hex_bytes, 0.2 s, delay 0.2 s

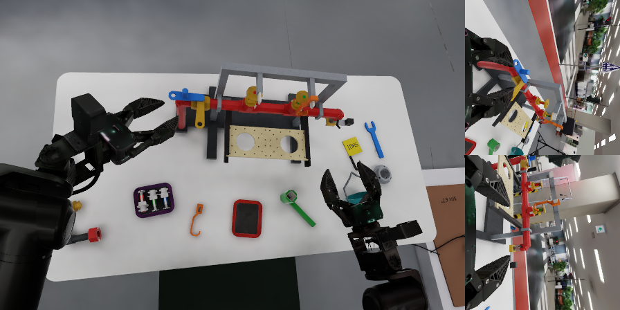R 384 651 174, -26 3 97, 96 14 25, 95. L -45 607 257, 68 37 63, 71 -12 -69, 45. Camera 850, 16 95 25, 99 -16 0

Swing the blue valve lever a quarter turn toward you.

80080080080080080000084278E86064073F979BE8
